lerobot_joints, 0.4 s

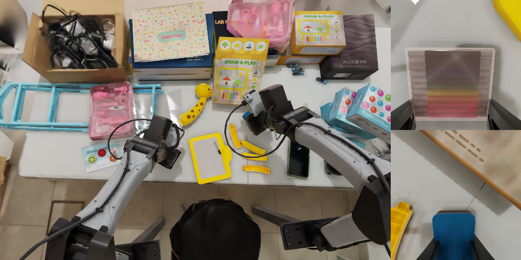R joints 18 110 73 -30 -5 -8, 410 -163 56, 33 20 -92, 46 -89 -2, 23. L joints -24 106 68 -43 4 14, 325 154 42, 11 -12 -99, -62 -79 2, 62. Camera 202 65 789, 25 -3 -97, -12 -99 0
{"right_j1.pos": 18.0, "right_j2.pos": 110.3, "right_j3.pos": 73.1, "right_j4.pos": -30.3, "right_j5.pos": -5.0, "right_j6.pos": -8.3, "right_grip.pos": 24, "left_j1.pos": -23.9, "left_j2.pos": 106.4, "left_j3.pos": 68.1, "left_j4.pos": -42.8, "left_j5.pos": 3.6, "left_j6.pos": 13.7, "left_grip.pos": 63}

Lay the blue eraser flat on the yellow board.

{"right_j1.pos": 19.8, "right_j2.pos": 102.6, "right_j3.pos": 66.3, "right_j4.pos": -30.0, "right_j5.pos": 0.5, "right_j6.pos": 1.7, "right_grip.pos": 13, "left_j1.pos": -35.4, "left_j2.pos": 107.8, "left_j3.pos": 74.3, "left_j4.pos": -45.5, "left_j5.pos": -3.5, "left_j6.pos": -18.2, "left_grip.pos": 45}
